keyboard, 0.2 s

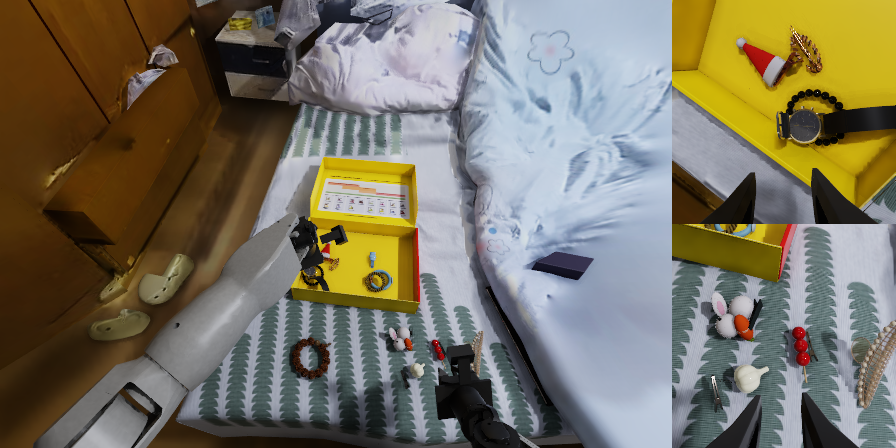R 225 745 173, -4 71 71, 99 -6 11, 24. L -81 742 464, 3 94 35, 32 33 -89, 34. Base. Camera 876, -1 80 60, 100 1 0

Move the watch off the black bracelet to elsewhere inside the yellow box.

L> d4 f7 s2 k1 q1
